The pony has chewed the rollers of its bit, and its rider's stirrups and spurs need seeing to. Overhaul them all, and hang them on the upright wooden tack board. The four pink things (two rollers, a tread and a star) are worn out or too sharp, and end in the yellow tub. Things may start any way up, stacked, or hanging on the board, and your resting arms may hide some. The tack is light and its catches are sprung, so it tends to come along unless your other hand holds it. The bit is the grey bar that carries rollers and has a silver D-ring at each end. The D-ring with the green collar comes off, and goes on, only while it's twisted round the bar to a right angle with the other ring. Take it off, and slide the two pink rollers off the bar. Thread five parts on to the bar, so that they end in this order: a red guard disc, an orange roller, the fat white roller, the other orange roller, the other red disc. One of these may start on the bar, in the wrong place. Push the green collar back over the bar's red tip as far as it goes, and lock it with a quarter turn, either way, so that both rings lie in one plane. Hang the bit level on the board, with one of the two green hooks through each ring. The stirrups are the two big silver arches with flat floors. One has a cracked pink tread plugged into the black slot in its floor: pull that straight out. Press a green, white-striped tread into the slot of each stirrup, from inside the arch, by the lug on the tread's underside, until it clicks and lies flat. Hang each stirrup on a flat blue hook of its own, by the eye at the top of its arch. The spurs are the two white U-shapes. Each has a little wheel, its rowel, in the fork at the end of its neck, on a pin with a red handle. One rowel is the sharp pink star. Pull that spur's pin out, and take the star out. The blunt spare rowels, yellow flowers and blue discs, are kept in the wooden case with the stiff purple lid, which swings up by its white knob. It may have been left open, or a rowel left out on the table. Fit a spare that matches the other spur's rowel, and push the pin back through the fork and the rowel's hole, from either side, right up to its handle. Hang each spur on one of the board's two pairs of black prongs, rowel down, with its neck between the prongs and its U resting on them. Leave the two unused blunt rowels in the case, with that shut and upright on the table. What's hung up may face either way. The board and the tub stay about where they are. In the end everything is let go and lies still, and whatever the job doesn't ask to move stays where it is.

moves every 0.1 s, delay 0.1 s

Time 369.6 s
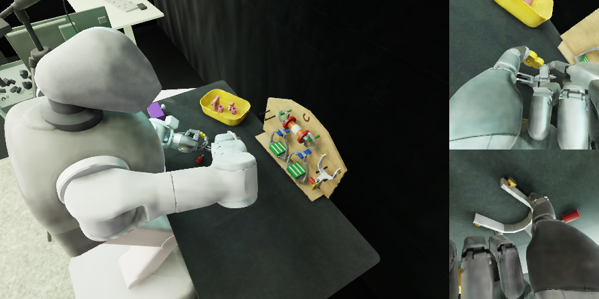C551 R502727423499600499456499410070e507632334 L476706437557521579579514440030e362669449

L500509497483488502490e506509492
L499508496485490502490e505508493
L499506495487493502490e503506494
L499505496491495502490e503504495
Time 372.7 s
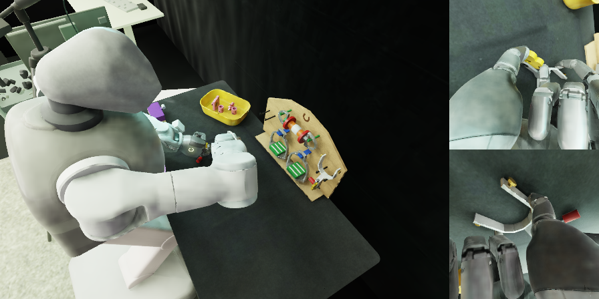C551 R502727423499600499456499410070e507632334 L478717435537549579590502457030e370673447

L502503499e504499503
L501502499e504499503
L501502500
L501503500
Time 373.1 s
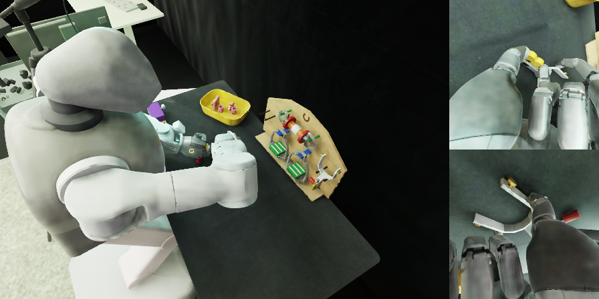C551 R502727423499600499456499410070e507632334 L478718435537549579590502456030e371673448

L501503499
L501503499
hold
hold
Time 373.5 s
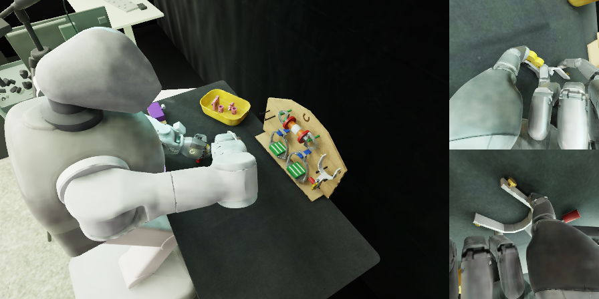C551 R502727423499600499456499410070e507632334 L478719435537549579590502457030e372673447

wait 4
L500501500501499501490
L500502500
L500501500500499500514
L500500501500500500511
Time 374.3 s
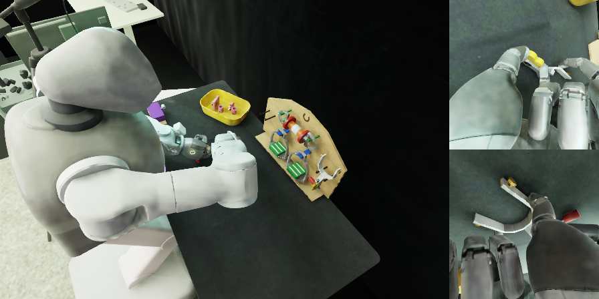C551 R502727423499600499456499410070e507632334 L478720434536549580590503457030e372674447

L500500501500500501508
hold
hold
hold
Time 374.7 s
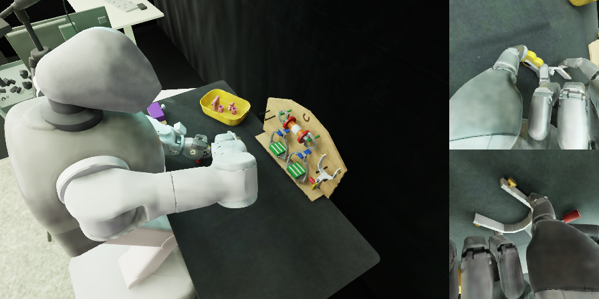C551 R502727423499600499456499410070e507632334 L479720434536549580590503457035e372674447

L497499496
L495498491
L495497489
L496497489
L496500490496500501500
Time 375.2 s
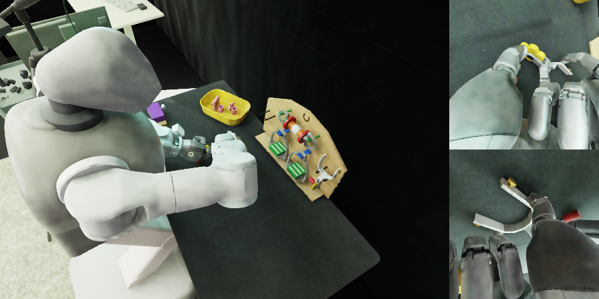C551 R502727423499600499456499410070e507632334 L477719431536549580590503457035e372674446

L495502491493501502500
L497502493495501502500
L497502494495500502496
L497502493493500503500
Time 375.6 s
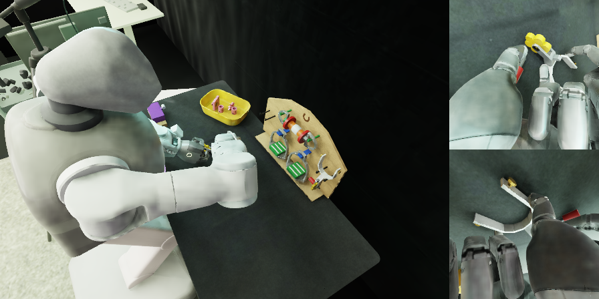C551 R502727423499600499456499410070e507632334 L475720427535556575590502457035e371674446

L497503493494501503500
L498502494495501502500
L498502495495501502500
L498502495495501501500
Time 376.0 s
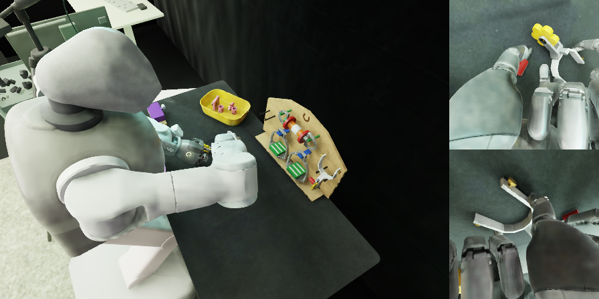C551 R502727423499600499456499410070e507632334 L474721425533563570590502456034e370674445

L498502495496500501500
L498502496496500501500
L498502496496500502500e495504492
L499501497497501501500e495505491
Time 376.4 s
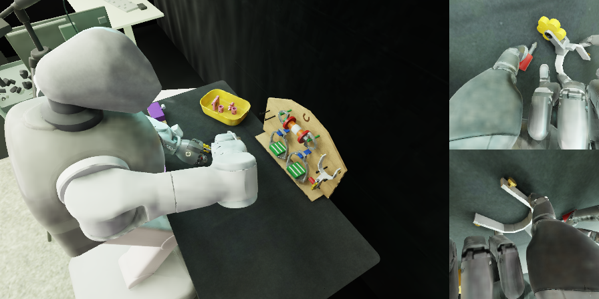C551 R502727423499600499456499410070e507632334 L473722423531569565590501456034e369675445

L499500497
L499501497498500501500
L499501497497500502500
L499501497497500501500
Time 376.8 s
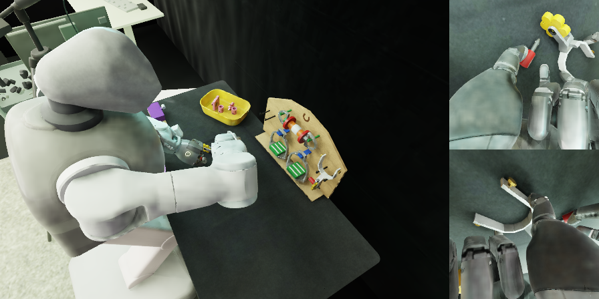C551 R502727423499600499456499410070e507632334 L472722422531572562589501455034e368676442

L499501497497500501500
L499501497497501501500e496504492
L499501497497501501500e495504491
L498502496497500501500
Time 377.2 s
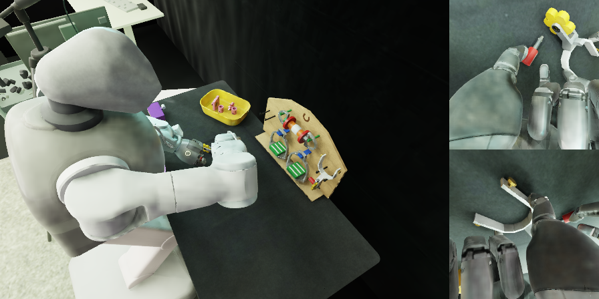C551 R502727423499600499456499410070e507632334 L472723421530575559589501455034e367676441

L499501496497500501500
L499500497
hold
hold
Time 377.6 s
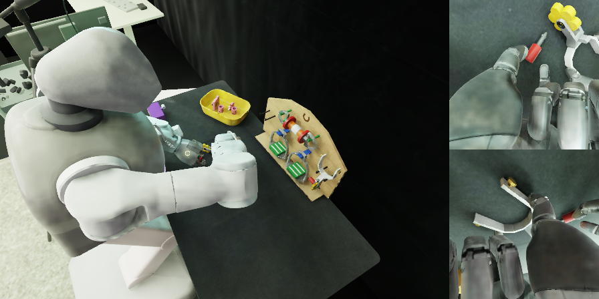C551 R502727423499600499456499410070e507632334 L471723419529577557589500455034e367677440

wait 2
L501504502
L501507503499499500500
L501506503
L501505502
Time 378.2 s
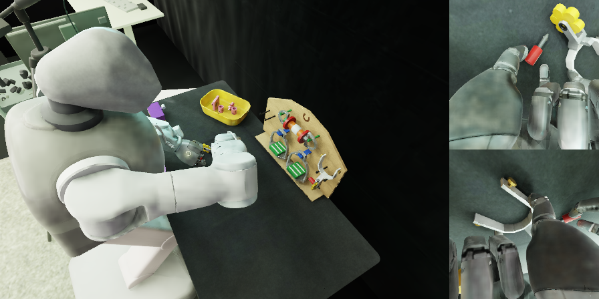C551 R502727423499600499456499410070e507632334 L472725420528578556589500455034e366677439

L501505502500499500500e498504491
L501506502e497505489
L500504500
L500502500
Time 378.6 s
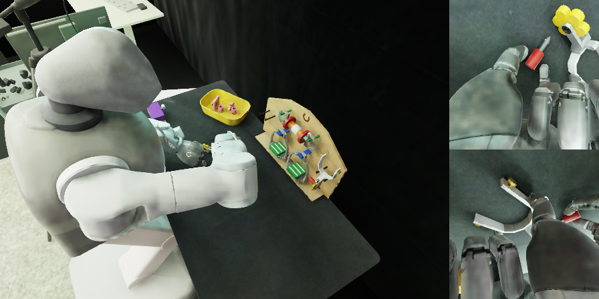C551 R502727423499600499456499410070e507632334 L472727421527578556590500456034e366678437

L500503500
L500504500
L500503500
L500501500500500500468
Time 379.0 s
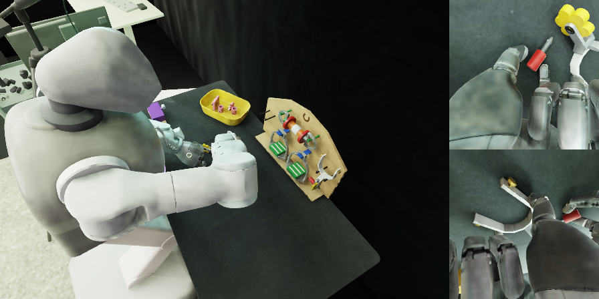C551 R502727423499600499456499410070e507632334 L472728421527578556590500456034e366679436

L500501500500500500468e499502495
L501500500500500500491e499502495
L500500500500500500491
L500500500501500500491
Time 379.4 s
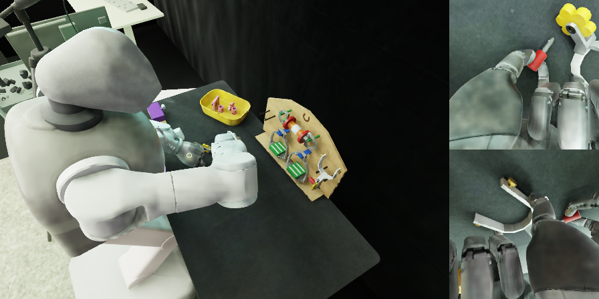C551 R502727423499600499456499410070e507632334 L472729421527578556590500456012e365679435

L501496500502500499491
L501491501503499498491
L501493502507499497491
L501496502509499496491
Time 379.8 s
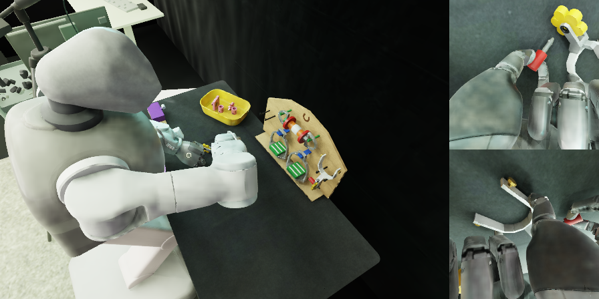C551 R502727423499600499456499410070e507632334 L472727421529575560590500457012e365679435

L502497502509499496491
L502498502510500496491
L501499501506500497491
Le502498505
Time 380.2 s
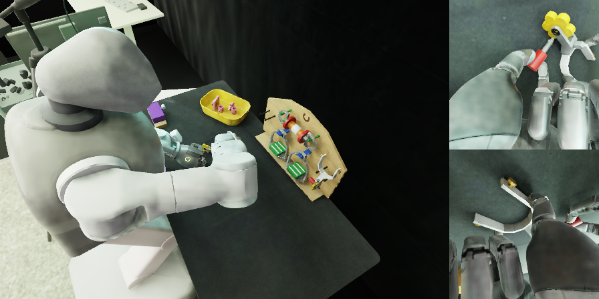C551 R502727423499600499456499410070e507632334 L473725422533564569590500457012e365679435

Le502498505
hold
hold
hold
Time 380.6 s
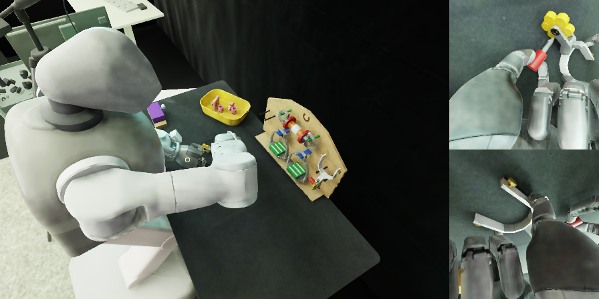C551 R502727423499600499456499410070e507632334 L473725422533564570590500457012e366679436

L500500502500499500491
L501500503499498501491
L502500503
L502500503499498500491
L501500502
